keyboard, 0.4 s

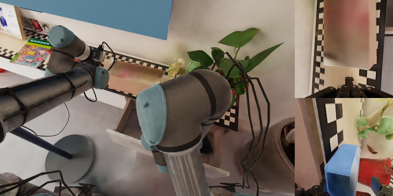R 228 728 355, 71 36 60, 16 -92 36, 80. L -244 605 574, 16 89 42, -24 45 -86, 0. Camera 1018, 1 85 52, 100 -1 0

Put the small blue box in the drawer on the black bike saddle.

R> r1
